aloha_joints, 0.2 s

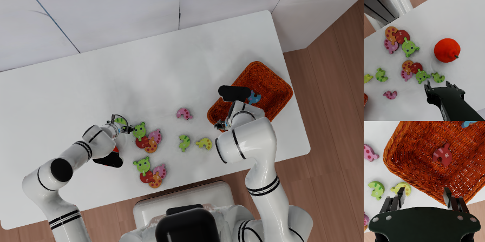R joints 117 85 -62 95 44 26 164, 307 -217 138, 1 0 -100, -31 -95 0, 62. L joints -80 -84 11 -70 -102 24 327, 409 151 62, 22 -11 -97, 46 89 1, 63. Camera 198 -24 1417, 13 -3 -99, -22 -97 0
[-1.390, -1.465, 0.184, -1.223, -1.784, 0.426, 5.710, 0.99, 2.049, 1.484, -1.090, 1.653, 0.765, 0.458, 2.861, 0.97]

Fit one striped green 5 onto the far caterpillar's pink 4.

[-1.313, -1.484, 0.120, -1.108, -1.851, 0.468, 5.848, 1.00, 2.049, 1.484, -1.090, 1.653, 0.765, 0.458, 2.861, 0.99]
